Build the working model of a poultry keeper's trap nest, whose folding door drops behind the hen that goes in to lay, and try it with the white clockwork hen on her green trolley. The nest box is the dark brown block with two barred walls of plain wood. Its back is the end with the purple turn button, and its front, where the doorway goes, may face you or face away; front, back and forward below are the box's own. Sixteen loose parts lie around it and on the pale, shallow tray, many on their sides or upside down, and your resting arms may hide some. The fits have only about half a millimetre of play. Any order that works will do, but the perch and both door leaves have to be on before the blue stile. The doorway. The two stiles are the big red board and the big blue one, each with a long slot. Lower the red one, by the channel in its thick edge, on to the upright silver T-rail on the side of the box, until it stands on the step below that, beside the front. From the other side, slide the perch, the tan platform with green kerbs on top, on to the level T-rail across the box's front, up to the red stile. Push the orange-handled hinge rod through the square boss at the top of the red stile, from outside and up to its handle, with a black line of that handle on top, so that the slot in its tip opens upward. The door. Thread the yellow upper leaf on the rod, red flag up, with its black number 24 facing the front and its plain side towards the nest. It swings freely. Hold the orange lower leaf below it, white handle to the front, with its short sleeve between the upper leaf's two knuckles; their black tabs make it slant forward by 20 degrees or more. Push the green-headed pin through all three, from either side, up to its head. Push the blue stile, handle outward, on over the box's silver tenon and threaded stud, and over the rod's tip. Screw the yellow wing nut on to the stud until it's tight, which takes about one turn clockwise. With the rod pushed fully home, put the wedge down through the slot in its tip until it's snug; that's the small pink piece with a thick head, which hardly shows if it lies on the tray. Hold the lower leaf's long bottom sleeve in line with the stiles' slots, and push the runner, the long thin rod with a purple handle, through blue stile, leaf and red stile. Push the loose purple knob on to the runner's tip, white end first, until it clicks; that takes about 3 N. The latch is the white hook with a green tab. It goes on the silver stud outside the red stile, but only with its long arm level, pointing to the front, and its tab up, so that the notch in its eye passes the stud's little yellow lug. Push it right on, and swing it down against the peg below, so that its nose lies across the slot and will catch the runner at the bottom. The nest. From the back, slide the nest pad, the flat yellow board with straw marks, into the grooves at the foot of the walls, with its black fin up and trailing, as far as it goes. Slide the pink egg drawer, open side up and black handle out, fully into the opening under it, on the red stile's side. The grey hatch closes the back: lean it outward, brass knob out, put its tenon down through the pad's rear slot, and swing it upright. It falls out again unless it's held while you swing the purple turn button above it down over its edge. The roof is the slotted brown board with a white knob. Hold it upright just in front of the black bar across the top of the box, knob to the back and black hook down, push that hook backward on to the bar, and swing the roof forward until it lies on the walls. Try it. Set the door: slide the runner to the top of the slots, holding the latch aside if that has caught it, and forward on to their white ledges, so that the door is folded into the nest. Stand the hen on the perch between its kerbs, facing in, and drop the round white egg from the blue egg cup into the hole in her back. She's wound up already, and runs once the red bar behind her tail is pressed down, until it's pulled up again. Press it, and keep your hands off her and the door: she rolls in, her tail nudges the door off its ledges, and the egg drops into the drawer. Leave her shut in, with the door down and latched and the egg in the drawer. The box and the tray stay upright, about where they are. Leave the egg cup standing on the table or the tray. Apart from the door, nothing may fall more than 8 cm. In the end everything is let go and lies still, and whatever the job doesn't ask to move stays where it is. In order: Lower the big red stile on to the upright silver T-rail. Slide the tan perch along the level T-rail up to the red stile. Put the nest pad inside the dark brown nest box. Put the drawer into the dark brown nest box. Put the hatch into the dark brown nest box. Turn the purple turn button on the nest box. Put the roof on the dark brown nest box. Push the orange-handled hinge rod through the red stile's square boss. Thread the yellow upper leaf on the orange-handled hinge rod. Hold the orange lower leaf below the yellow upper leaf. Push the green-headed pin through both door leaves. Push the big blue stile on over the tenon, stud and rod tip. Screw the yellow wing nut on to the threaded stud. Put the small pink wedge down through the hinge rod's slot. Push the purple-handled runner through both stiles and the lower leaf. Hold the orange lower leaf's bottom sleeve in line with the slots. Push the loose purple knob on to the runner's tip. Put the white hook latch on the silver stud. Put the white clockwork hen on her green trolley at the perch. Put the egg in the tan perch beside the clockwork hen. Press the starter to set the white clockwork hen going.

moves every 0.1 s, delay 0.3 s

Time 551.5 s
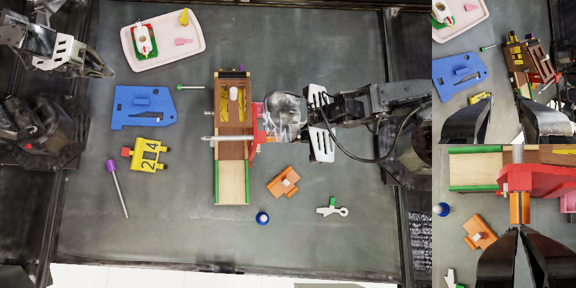C576 R534677298451587500499500600000 L446658326566575504427563525028

R497499500 L501510502499501504500
R497498500 L501510503499500504500
R497498500 L501510502499500504500
R497499500 L501510502498500504500
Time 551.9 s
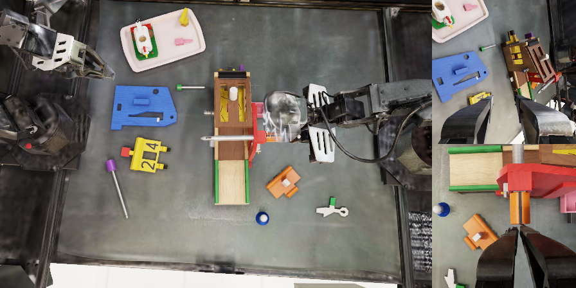C576 R534677298451587500499500600000 L446658325566575503427563526028

R497499500 L502509502498501503500
R497499500 L502510502498501503500
R497499500 L501510502499500504500
R497498500 L501510502499500504500
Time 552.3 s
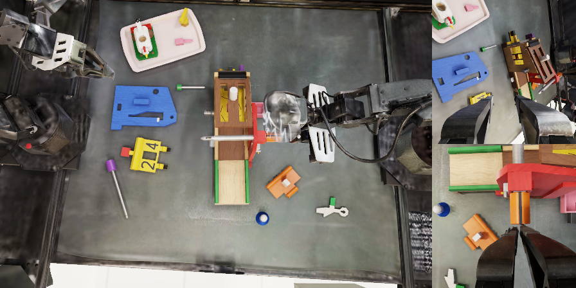C576 R534677298451587500499500600000 L446658325566575503427563526028

R497499500 L501510502499500504500
R497499501 L501510502498501504500
R497499500 L501510501498501504500
R497498500 L501510502498501504500
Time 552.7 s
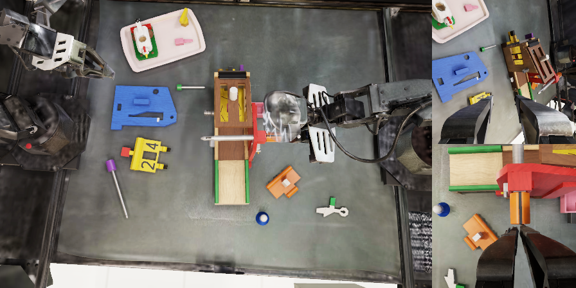C576 R534677298451587500499500600000 L446658326566575504427563526028

R497498500 L502510502499500504500
R497499500 L502510503499500504500
R497499500 L502510502499500504500
R497499500 L502509502498501503500
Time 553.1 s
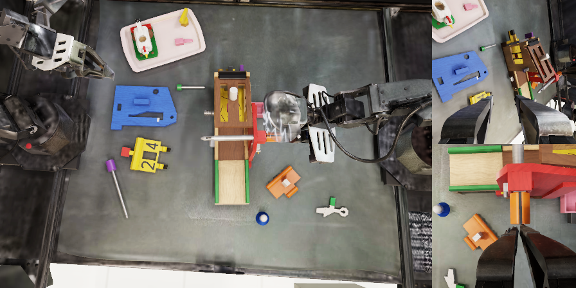C576 R534677298451587500499500600000 L446658325566575503427563526028

R497499500 L502509502498501503500
R497498500 L501510502498500504500
R497499500 L501510502499500504500
R497499501 L501510501499501504500
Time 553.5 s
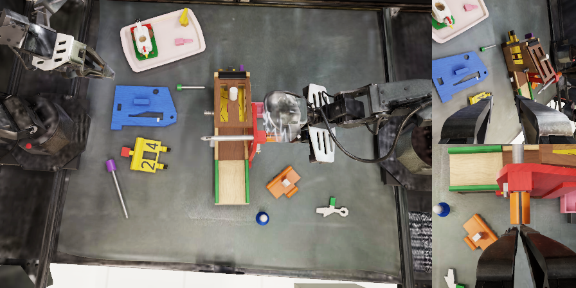C576 R534677298451587500499500600000 L446658325567575503427564526028

R497499500 L502510501499501504500
R497499500 L502510502498500504500
R497499500 L501510501498501504500
R496500500 L501510502498500504500
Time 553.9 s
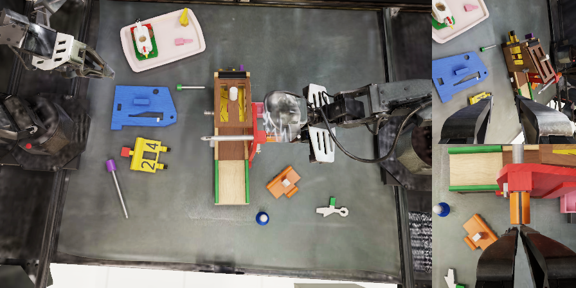C576 R534677298451587500499500600000 L446658326566575503427563526028

R493499500 L501510502498500504500
R494499500 L502509502499500503500
R500500500 L502510502499500504500
R500500500500500500500 L502509503499500504500
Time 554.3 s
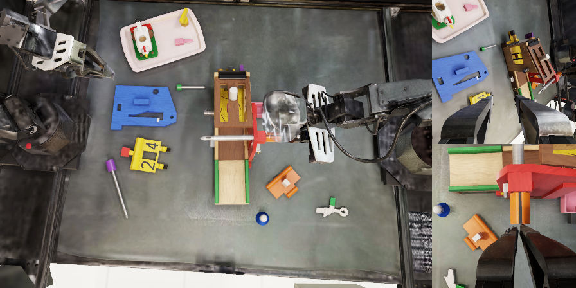C576 R534678298451587499499500600000 L446658325566575503427563526028

R501500500 L502510502498501504500
R502500500 L501510502498501503500
R502501500 L501509502498501504500
L501510502498500504500
